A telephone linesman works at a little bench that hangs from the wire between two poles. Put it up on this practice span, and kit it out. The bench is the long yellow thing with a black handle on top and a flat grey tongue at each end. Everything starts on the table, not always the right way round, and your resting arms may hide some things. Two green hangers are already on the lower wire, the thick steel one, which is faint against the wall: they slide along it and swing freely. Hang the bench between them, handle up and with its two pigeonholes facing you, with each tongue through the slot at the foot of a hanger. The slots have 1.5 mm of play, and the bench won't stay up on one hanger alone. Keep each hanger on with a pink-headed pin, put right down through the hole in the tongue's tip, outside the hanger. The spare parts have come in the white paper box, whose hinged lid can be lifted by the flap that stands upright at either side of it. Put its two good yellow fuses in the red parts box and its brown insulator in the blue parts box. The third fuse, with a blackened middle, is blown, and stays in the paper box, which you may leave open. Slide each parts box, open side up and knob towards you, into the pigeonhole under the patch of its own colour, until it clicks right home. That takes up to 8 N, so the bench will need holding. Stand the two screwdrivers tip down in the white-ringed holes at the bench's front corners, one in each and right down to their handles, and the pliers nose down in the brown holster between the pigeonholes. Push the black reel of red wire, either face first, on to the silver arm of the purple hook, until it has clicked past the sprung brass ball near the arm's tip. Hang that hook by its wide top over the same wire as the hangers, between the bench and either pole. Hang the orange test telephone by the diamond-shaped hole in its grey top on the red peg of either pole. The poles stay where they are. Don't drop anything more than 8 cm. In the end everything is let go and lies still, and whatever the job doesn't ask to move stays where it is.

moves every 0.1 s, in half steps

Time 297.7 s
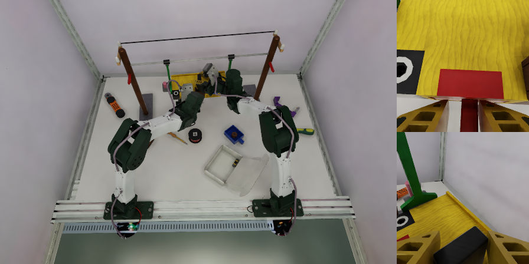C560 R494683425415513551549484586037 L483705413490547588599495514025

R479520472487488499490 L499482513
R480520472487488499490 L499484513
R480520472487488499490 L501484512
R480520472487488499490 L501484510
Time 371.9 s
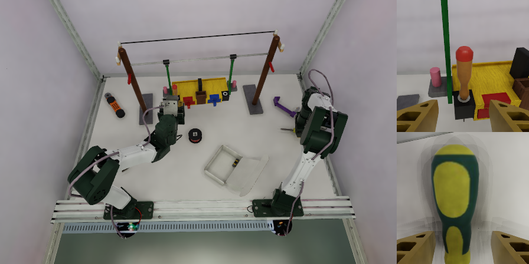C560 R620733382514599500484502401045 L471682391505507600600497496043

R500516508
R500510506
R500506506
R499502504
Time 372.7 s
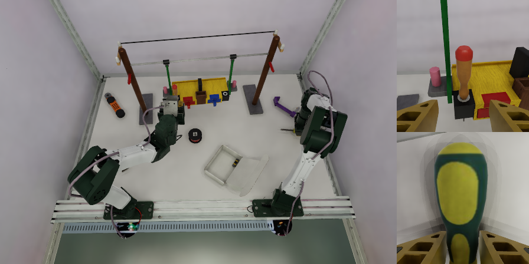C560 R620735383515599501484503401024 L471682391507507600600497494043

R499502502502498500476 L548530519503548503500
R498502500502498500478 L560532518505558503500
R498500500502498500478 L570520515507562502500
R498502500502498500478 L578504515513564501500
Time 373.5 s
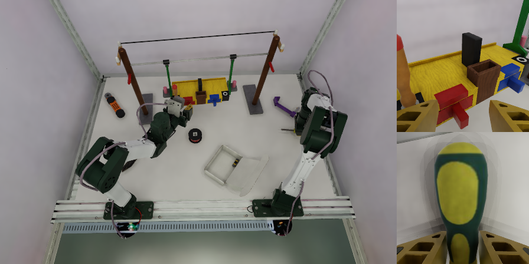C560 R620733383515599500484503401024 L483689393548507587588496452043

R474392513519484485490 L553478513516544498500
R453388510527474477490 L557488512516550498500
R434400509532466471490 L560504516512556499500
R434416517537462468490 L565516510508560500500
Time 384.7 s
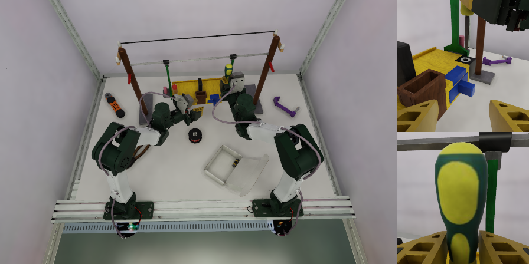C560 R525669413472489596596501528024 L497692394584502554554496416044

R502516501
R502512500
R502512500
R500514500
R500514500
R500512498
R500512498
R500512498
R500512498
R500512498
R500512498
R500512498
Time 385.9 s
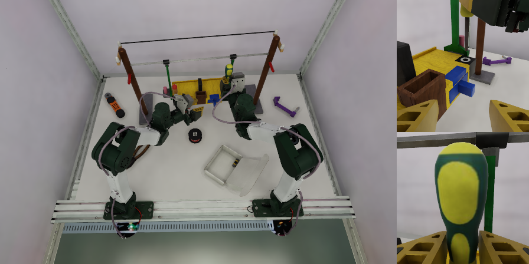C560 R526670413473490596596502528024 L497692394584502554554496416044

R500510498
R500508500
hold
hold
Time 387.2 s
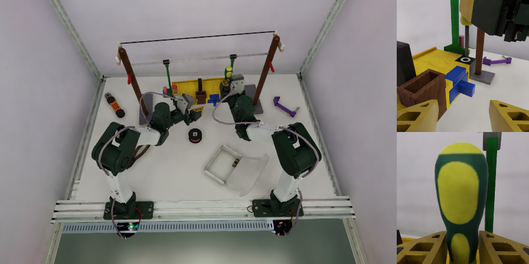C560 R526673413472491596596502528024 L497692394584502554554496416044

R500506500
hold
R501492498
R501490498
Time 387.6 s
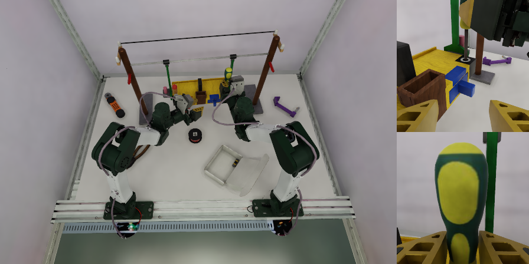C560 R526674413472489595596502528024 L497692394584502554554496416044

R502494500
R502496500
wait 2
R500504500
R500512500
R500520500
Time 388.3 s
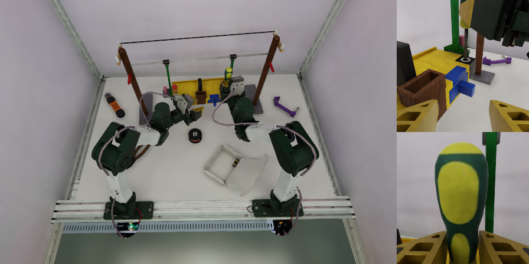C560 R526674413472488595596502528024 L497692394584502554554496416044

R500526500
R500534502
R500544502
R500548502
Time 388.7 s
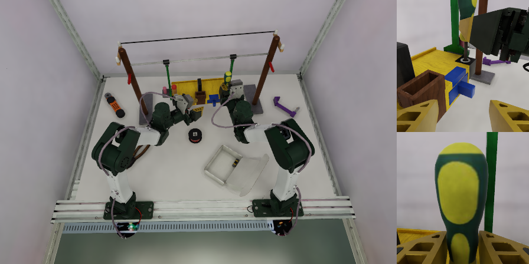C560 R526681413472490596596502528024 L497692394584502554554496416044

R500538500
R502524500
R502508500
R502504500
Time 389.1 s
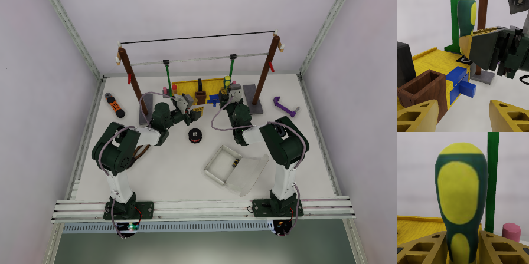C560 R526686413472490596596502528024 L497692394584502554554496416044

R502506500
R500512500
R500518500
R502520500
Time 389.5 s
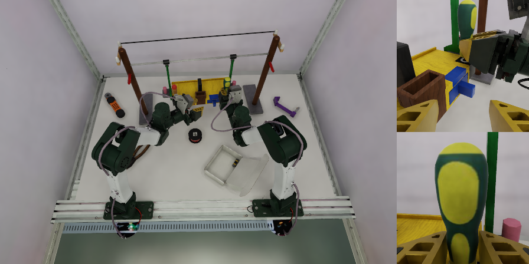C560 R526688413472489595596502528024 L497692394584502554554496416044

R502516500
R502508500
hold
hold
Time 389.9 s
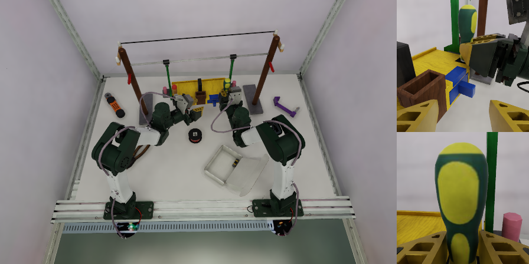C560 R526689413473488595596502528024 L497692394584502554554496416044

hold
hold
hold
R500502500500500498524 L481502476495500503500
R500502500500500498524 L463504452491498506500
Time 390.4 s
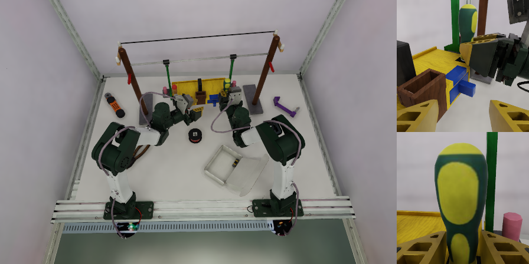C560 R526689413473488595596502528036 L496693393584504555555495416044

R498502500500500498520 L446506427488498509500
R500504500 L454492431492500508500
R499506502 L457480451491500515500
R498508500 L455484468483498523500
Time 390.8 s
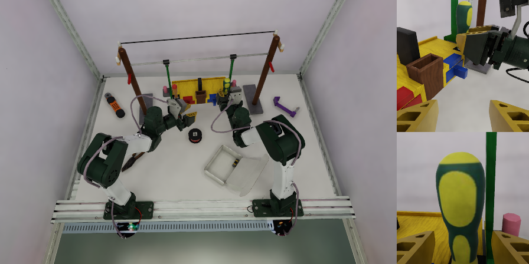C560 R526689413473487595596503528046 L489691386582510557557493418044

R503488479500502500500 L445508469475496531500
R506468457504502501500 L443522469470494535500
R508456450507504502500 L456526474473496532500
R510440444509504504500 L453534469470496535507
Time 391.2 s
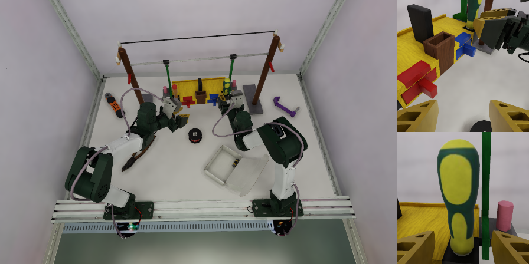C560 R527689408473489596596502528046 L481692383577529557561491421045

R511440439509502504500 L443536463466494538507
R515474438502502500500 L431532458463492540506
R518500442497502497500 L427530455461492543500
R511502462 L430542454459494543500
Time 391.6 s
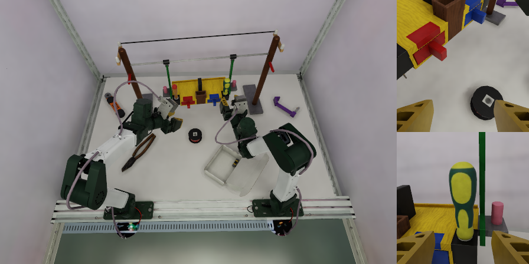C560 R529688399472489595596503529046 L473696381568551552566488426052

R507492480 L432558451455496542500
R502476491 L431560447454496545505
R502474493 L428556446452496545505
R502474493 L424552443452496545505
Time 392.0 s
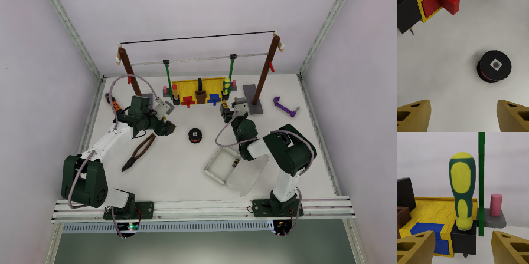C560 R529690398472490595596502528046 L464701377555572542571487431057

R502474493 L420552438450494546500
R502474493 L417548434450494548500
R500474494 L419544432450496548500
R501480496 L417540433450496548505
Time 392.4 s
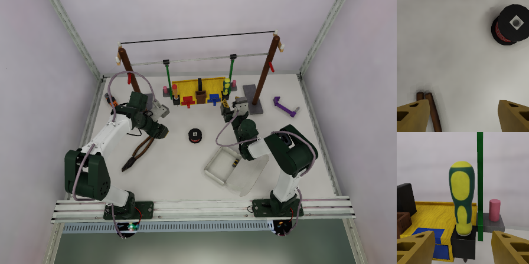C560 R530687398472488595596503528046 L454707372537589528577488437060

R499490496 L416536431448496548505
R499492496 L416532429448498548505
R499492496 L415528427448498548500
R500492498 L413524425448496546500
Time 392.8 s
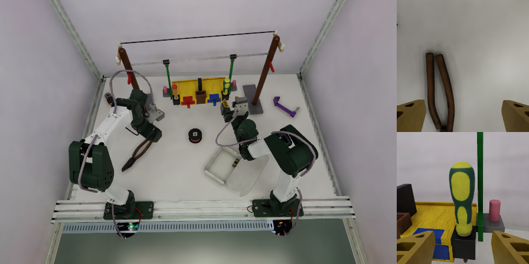C560 R530687398473488595596502528046 L444712368518598510581492442066

R500492498 L412520423448494546500
R500492498 L415518425446496547500
R500494498 L422514427447498544500
R500494498 L438508435456500536500
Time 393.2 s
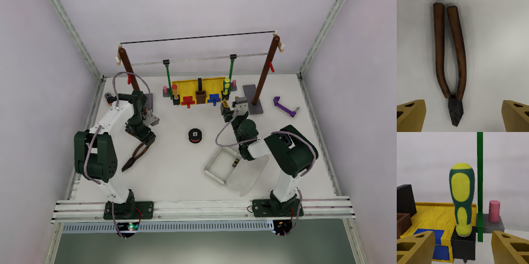C560 R530687398473488595596502528046 L435716364499600491584496446066

R500494498 L454512450469500524500
R500494498 L470514464482500517500
R500494498 L479518474486500512500
R500496498 L484524477488500509500
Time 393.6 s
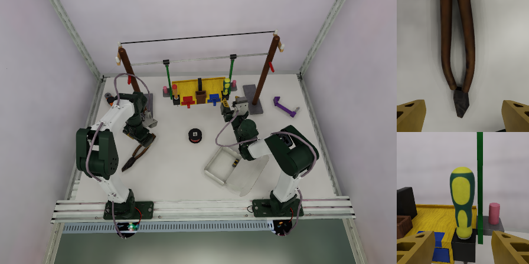C560 R530686397473487595596502528046 L432718363494599488584499446066

L486528477487500507500
R500506502 L486528477487500507500
R500508502 L486528477487500507500
R499508502 L486528477489500507500
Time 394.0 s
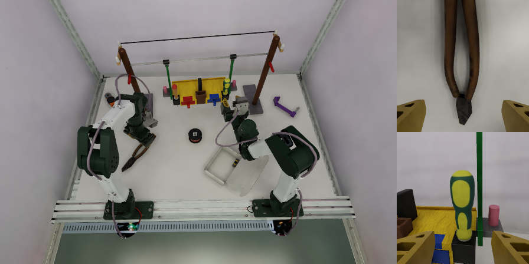C560 R530685397473486595596502527046 L432720365494599489584499446066

R499508502 L487526474489500507500
R500508502 L486522470487500507500
R499508502 L486516470487500507500
R499508502 L488514468485500508500
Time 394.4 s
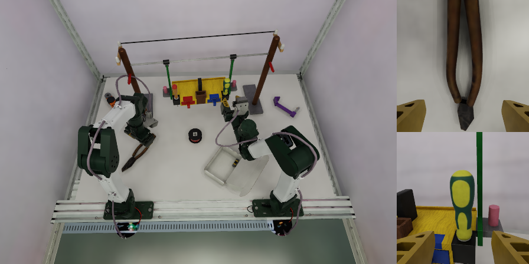C560 R530685397473486595596502527046 L432722366494599491584500446066

R499508502 L487514466485500508500
R499508502 L487514464484500508500
R499508502 L487512464484500508500
R499508502 L487512464484500508500
R499508502 L487512464484500508500
R500506500 L487512464485500506500
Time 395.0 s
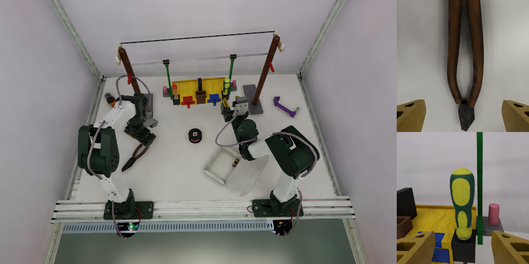C560 R530686397473487595596502527046 L432722366494599491584501446066

R500504500 L489512464485500506500
L489512464485500506500
L489510464483500506500
L489510464483500506500
L489510464483500506500
L489510464485500506500
L489510464485500506500
L489508464485500506500
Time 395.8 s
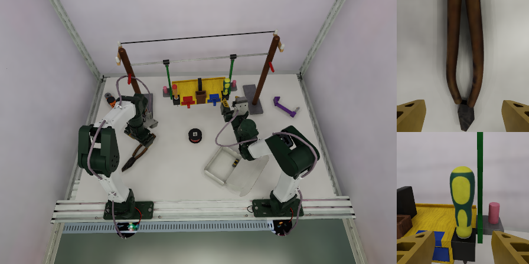C560 R530686397473488596596502527046 L432722365493599490584500446066

L490506468487500505500
L490506468487500505500
L490506468487500505500
L490506468487500505500
L490506468487500505500
L491504471487500505500
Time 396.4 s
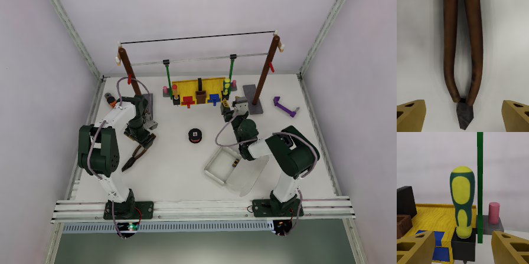C560 R530686397473488596596502527046 L431723363492599487584500446066

L493500479491500504500
L497498486495500503500
L498500490
L498500490
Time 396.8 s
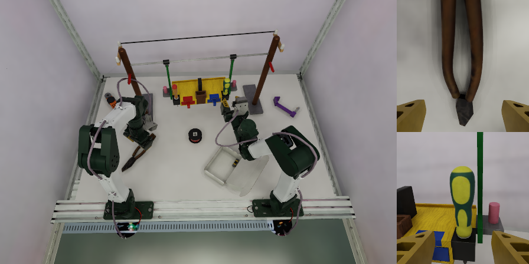C560 R530686397473488596596502527046 L430723362491599486584500446066

L500500492
L500498492
L500498492
L499518496500500498500
L498534500
L497536505503500497500
L502538514505500497500
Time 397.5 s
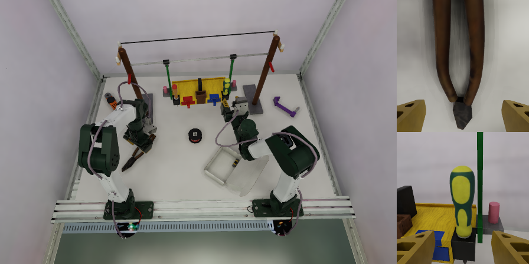C560 R530686397473488596596502527046 L429727360491598483585499447066

L503534518507502496500
L504534517507502496500
L504526516505502497500
L505520513505502497500
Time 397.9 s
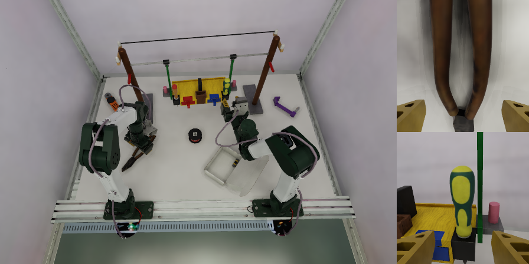C560 R530686397473488596596502527046 L429731361491598484585500447066

L505520511
L506522507
L505524505501502498500
L506524507
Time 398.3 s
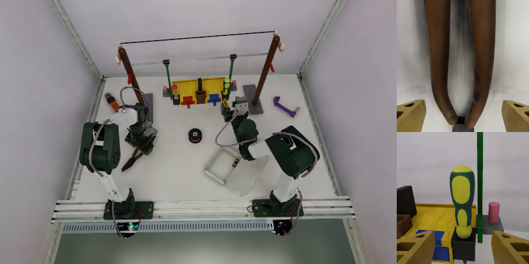C560 R530686397473488596596502527046 L429734360491598484585499447066

L504518507
L504512507
L504506509
L504506509
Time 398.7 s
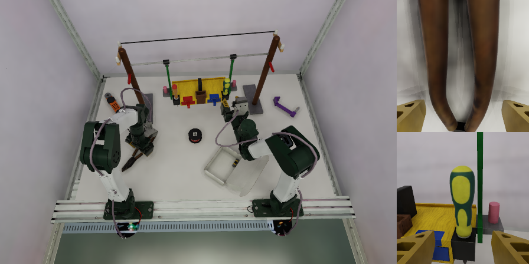C560 R530686397473488596596502527046 L429735360491598484585499447066

L504504509
L506504507
L506504507
L504504507
L504504507
L506504507
L506504507
L506504507
L506504507
L504504507
L504504507
L505504505
